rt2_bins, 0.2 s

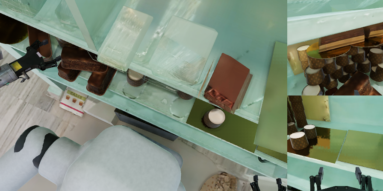R 217 -413 85, 91 33 -25, 34 -94 0, 70. L 262 440 186, 90 -35 -26, -38 -92 -6, 71. Camera 91 -7 929, 23 12 -97, 46 -89 0

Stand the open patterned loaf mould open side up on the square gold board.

0 128 128 128 128 128 128 0 125 146 115 142 137 117 0
